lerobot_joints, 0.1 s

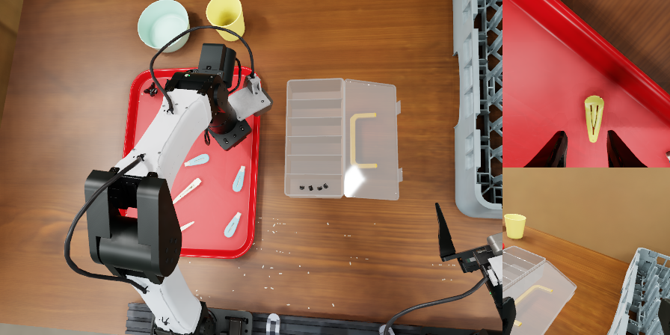R joints -2 2 2 0 -21 -13, 237 -194 206, 94 34 -2, 34 -92 22, 94. L joints -4 119 83 -52 -1 45, 389 212 35, 4 0 -100, -77 -64 -3, 28. Camera 149 3 869, 19 19 -96, 5 -98 -18
{"right_j1.pos": -2.2, "right_j2.pos": 2.2, "right_j3.pos": 1.8, "right_j4.pos": 0.3, "right_j5.pos": -21.2, "right_j6.pos": -13.3, "right_grip.pos": 100, "left_j1.pos": -4.3, "left_j2.pos": 119.0, "left_j3.pos": 83.2, "left_j4.pos": -51.7, "left_j5.pos": -1.1, "left_j6.pos": 44.6, "left_grip.pos": 30}

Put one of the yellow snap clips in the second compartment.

{"right_j1.pos": -2.2, "right_j2.pos": 2.2, "right_j3.pos": 1.8, "right_j4.pos": 0.3, "right_j5.pos": -21.2, "right_j6.pos": -13.3, "right_grip.pos": 100, "left_j1.pos": -4.8, "left_j2.pos": 121.5, "left_j3.pos": 84.0, "left_j4.pos": -51.9, "left_j5.pos": -0.9, "left_j6.pos": 45.0, "left_grip.pos": 31}
